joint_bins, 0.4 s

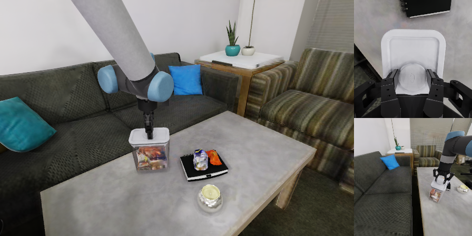R joints -176 -19 78 -149 -90 48, 687 190 179, 0 1 -100, -68 -73 0, 46. Camera 303 -309 576, 65 59 -48, 67 -74 -2

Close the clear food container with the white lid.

126 123 145 116 128 126 18
